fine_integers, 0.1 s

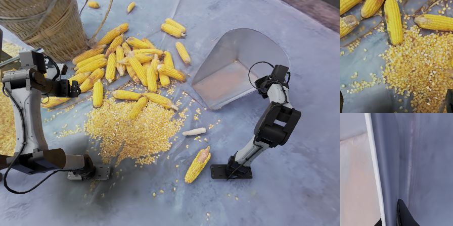R 429 -542 151, 59 -19 -79, -76 -46 -46, 3. L 278 392 322, 46 0 -89, 0 -100 0, 98. Camera -166 -32 972, 46 -1 -89, 0 -100 1
42880,-54200,15109,-23647,15275,-9415,346,27755,39152,32173,30510,23,7366,9820

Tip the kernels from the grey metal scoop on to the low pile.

42974,-51847,12756,-23636,13827,-8421,0,27762,39153,32190,30508,16,7379,9820
